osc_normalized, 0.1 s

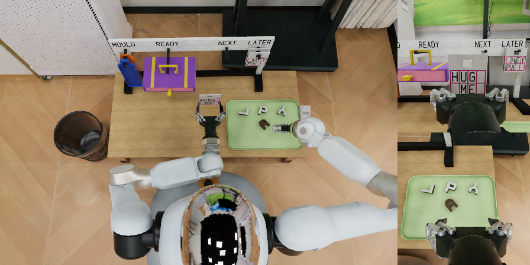R 434 -353 359, 35 0 -94, 1 -100 0, 101. L 538 -7 417, 99 2 -10, 2 -100 0, 91. Camera 32 32 1584, 29 1 -96, 0 -100 -1

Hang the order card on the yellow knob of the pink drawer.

[0.000, 0.000, 0.000, 0.000, 0.000, 0.000, -0.99, -0.017, 0.150, -0.069, -0.002, 0.010, 0.001, -0.59]
